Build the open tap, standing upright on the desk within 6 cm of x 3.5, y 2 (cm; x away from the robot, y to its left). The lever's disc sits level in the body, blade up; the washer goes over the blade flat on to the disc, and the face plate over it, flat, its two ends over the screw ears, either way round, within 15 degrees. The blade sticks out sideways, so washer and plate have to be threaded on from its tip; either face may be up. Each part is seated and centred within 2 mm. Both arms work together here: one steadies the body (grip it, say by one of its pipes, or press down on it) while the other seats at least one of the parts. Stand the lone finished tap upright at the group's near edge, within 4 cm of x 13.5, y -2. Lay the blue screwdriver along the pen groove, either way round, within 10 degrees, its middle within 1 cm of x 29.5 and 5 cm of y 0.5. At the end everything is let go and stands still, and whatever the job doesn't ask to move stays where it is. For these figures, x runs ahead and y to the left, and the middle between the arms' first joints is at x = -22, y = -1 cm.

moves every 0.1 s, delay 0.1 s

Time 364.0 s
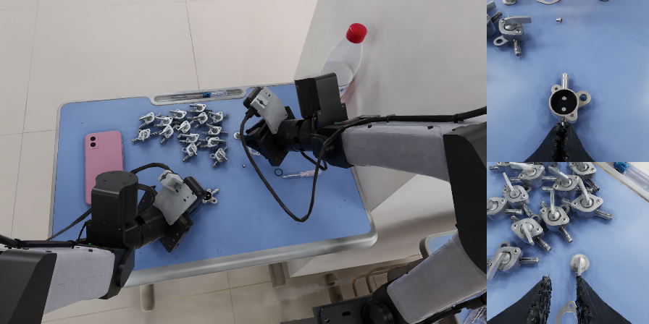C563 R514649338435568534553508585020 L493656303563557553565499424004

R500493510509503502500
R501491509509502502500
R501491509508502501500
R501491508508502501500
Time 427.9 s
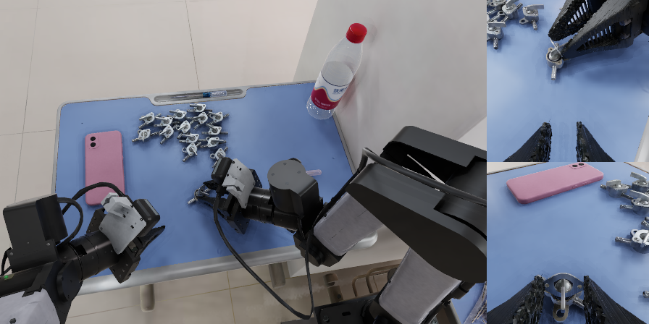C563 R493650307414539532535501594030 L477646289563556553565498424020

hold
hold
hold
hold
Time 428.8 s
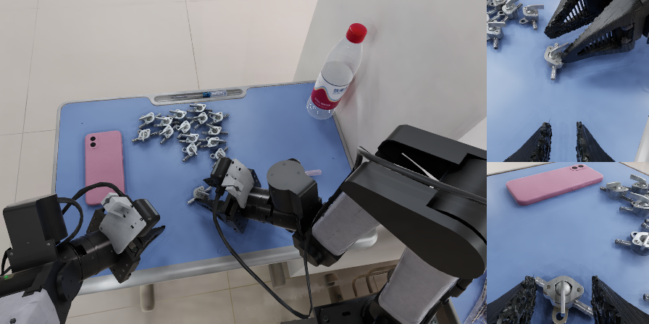C563 R493650307413538533535500594039 L477646289563556553565498424020

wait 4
R501501499
R503501499
R505502498499500499500
R506502497
R507503497
R507503498499500498477
R506503498499500498477
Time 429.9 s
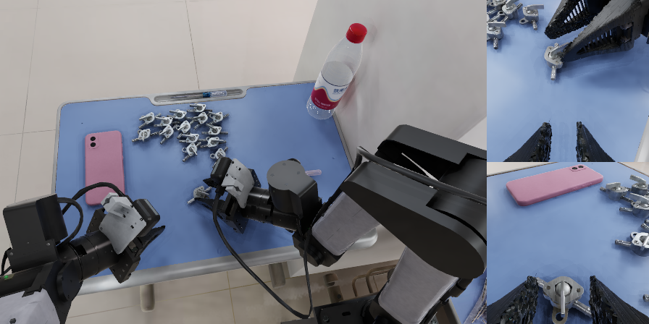C563 R493650307413538533535500594033 L477646289563556553565498424020

R506503497499500498488
R506503497
R506503497
R506503497
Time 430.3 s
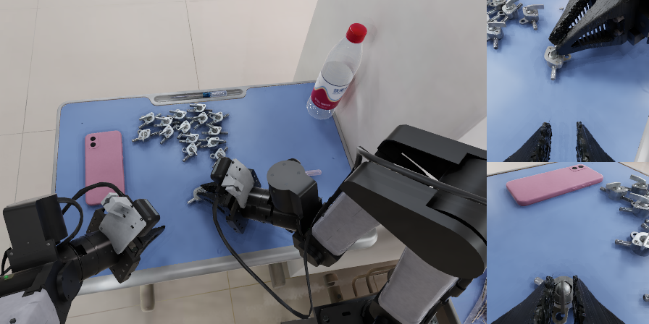C563 R493650307413538533535500594016 L477646289563556553565498424020

R504501497
R502500498
hold
hold
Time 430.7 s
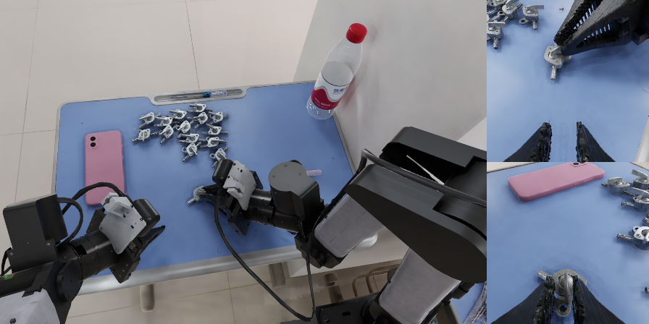C563 R494650306414539532535501594016 L477646289563556553565498424020

hold
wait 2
R500499501
R501499501
R501499502
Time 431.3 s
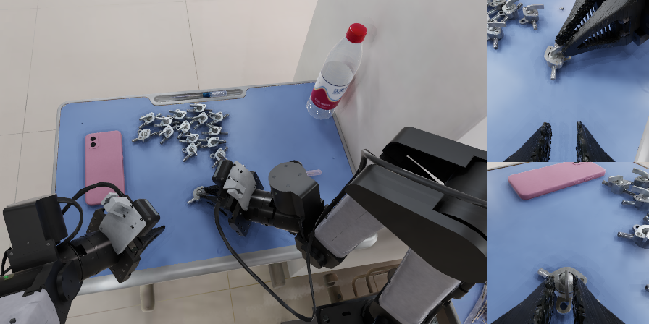C563 R494651306414540532535501594016 L477646289563556553565498424020

hold
R500499500500499501495
R499499500500499501495
R499499500500499501495
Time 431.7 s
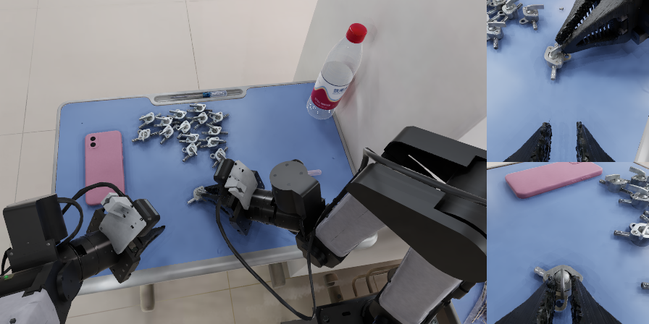C563 R495651307414540533536501593012 L477646289563556553565498424020

R499499500500499501495
R499499500500500500495
R499499500500500500495
hold
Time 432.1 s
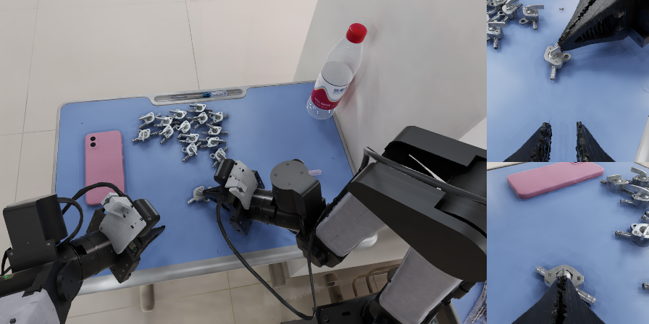C563 R495651307414540532535501594002 L477646289563556553565498424020

hold
hold
hold
R500499500500500500509
R500500500
hold
R501500500
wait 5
R502501500
R502501499
R502501499
hold
hold
hold
hold
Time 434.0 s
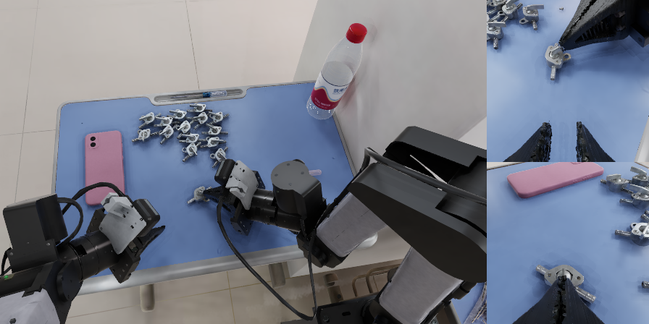C563 R495651307414540532535501594002 L477646289563556553565498424020

hold
hold
hold
R500500500500500500522
R500500500500500500522
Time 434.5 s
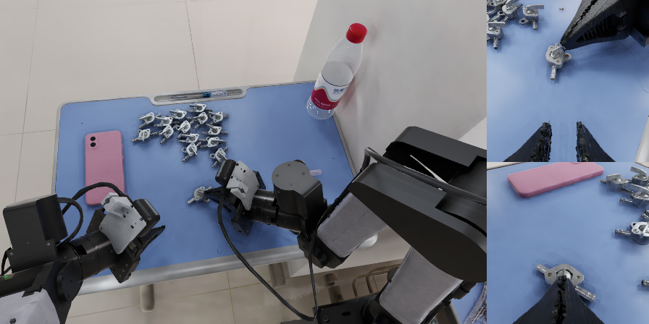C563 R495651306414540532535501594006 L477646289563556553565498424020

R500500500500500500513
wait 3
R503500497499499499500
R507501494497498498500
R518495490497498498500
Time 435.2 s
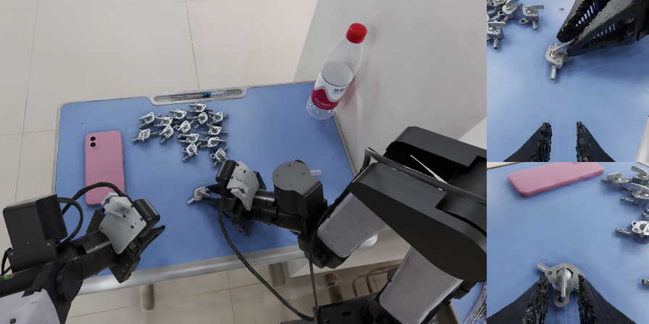C563 R496651306414540531535501594023 L477646289563556553565498424020

R528489486497498498500
R528485487499499499500
R522485490499500500500
R512496492
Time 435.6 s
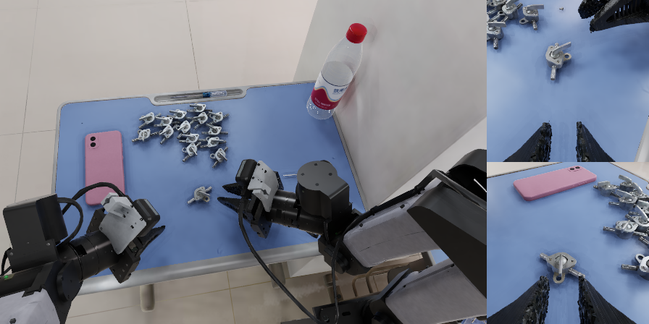C563 R503644304413537533536500593023 L477646289563556553565498424020

R507505493496499497500
R503510494495499496500
R502509495496499497500
R502506496497499498500
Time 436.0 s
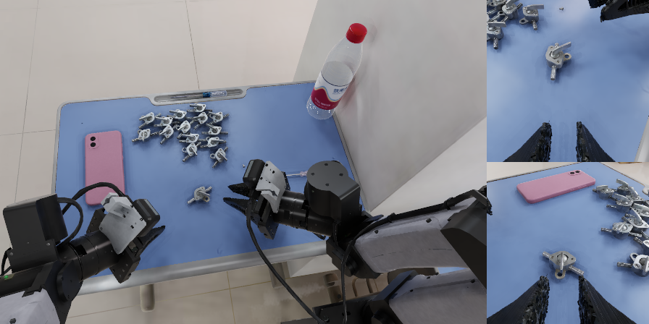C563 R505643303413538533535500594023 L477646289563556553565498424020

R501505497498500498500
R501504497
R501503498
hold
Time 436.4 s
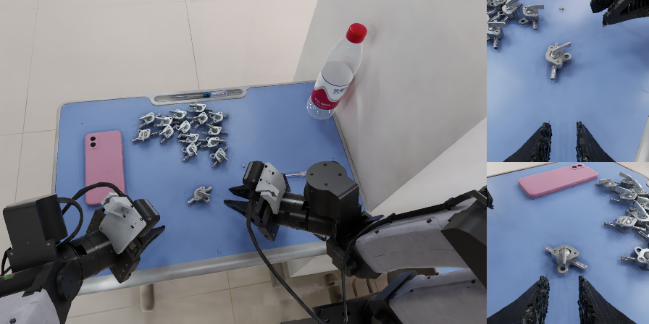C563 R506644303414539532535502594023 L477646289563556553565498424020

hold
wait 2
R500499502
R500499502
R500499502
